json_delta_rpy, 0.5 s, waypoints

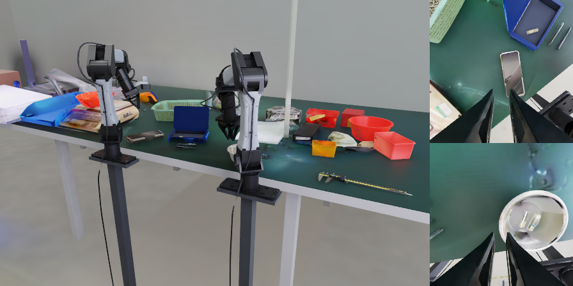R 238 -129 93, 16 -1 -99, -21 -98 -2, 21. L 269 390 164, 27 -24 -93, -64 -77 1, 28. Camera -938 -675 559, 83 44 -36, 46 -89 -1

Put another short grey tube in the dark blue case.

{"right": {"position": {"x": -6.5, "y": -49.2, "z": 2.9}, "rotation": {"roll": -1.3, "pitch": 0.5, "yaw": -14.8}}, "left": {"position": {"x": -0.1, "y": 0.1, "z": -0.1}}}
